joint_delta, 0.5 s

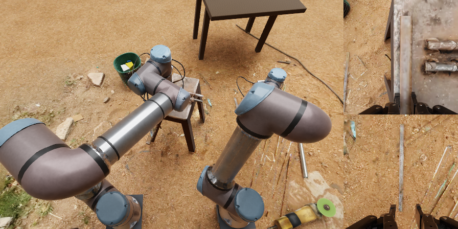R joints 54 -66 108 -134 -91 143, 541 -491 -172, 2 -4 -100, 4 -100 4, 33. L joints 52 -89 102 -106 -89 162, 480 60 29, 5 0 -100, -34 -94 -2, 19. Camera -83 31 806, 52 -1 -85, -3 -100 -1

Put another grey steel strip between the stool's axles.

R500501500500500500501 L498504506492498498515
